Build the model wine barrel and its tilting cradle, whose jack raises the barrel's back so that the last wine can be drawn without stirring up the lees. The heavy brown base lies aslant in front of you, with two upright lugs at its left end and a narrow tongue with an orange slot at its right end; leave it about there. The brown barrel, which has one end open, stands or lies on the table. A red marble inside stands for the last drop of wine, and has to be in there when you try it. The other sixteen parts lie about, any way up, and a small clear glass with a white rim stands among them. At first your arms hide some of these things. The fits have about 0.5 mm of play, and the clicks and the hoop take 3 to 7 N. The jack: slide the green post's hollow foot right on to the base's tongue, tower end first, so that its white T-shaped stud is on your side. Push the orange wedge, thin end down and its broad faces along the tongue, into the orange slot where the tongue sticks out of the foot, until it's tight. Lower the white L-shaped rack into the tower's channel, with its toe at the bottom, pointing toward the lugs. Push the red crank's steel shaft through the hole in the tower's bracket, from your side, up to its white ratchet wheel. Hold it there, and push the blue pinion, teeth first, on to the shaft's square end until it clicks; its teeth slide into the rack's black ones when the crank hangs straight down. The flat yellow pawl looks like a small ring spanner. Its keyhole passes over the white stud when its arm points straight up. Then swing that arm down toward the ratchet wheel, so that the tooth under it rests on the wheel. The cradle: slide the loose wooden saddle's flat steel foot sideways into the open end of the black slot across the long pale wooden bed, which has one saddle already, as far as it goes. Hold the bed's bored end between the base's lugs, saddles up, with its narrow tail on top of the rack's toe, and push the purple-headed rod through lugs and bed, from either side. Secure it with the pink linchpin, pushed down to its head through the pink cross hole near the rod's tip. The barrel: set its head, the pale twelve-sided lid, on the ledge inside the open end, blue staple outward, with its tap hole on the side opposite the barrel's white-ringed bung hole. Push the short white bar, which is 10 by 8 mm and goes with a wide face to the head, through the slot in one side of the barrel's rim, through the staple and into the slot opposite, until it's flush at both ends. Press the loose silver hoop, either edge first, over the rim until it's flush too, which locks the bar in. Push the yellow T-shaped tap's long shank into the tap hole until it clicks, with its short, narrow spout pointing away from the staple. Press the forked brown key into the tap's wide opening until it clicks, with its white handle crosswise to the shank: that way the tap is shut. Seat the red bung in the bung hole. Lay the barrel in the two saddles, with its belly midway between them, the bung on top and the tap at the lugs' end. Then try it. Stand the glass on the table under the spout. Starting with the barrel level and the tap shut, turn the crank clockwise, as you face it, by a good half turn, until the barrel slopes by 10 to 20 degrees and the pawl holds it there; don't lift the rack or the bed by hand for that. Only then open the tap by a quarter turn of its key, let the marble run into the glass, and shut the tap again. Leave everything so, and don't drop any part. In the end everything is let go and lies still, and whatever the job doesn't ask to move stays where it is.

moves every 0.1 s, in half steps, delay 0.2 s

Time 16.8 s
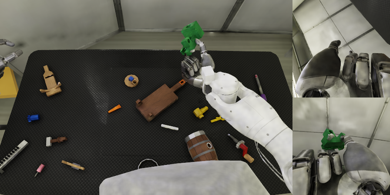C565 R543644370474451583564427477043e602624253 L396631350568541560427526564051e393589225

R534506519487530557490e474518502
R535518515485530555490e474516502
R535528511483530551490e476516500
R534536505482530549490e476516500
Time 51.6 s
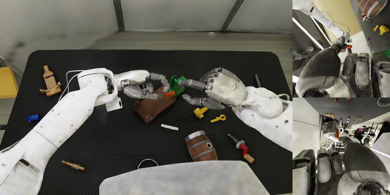C565 R529632314415548521534582453025e626600243 L516640316583519448546529584007e423623250

R490504499
R492504499500502498500
R488504501500502496500
R488504501
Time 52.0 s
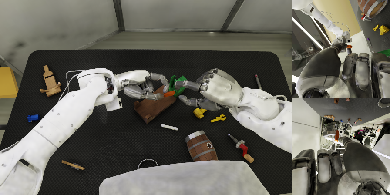C565 R527633314416550522535581452025e626600243 L516640316583519448546529584007e423623250

R490504501498502498500e498512498
R490504499e500514496
R496504500
R496502500500500498494
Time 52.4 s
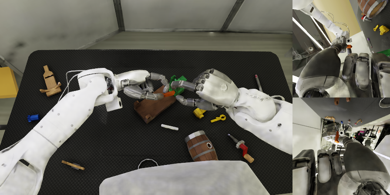C565 R525634315418552524537580452025e625601244 L516640316583519448546529584007e423623250

R494502499500500498494
R492504501
R492504501
R492504501
